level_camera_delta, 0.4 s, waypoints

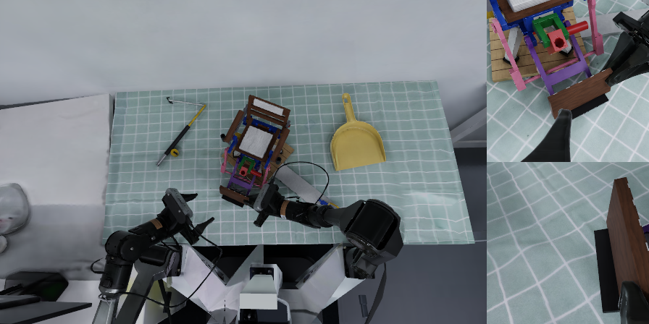R -47 980 177, -83 48 28, 41 20 89, 10. L -168 819 126, 62 64 45, 59 1 -81, 76. Camera 1062, -6 95 30, 100 6 0

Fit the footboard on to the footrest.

R501504502500500500490 L500500500500500500501
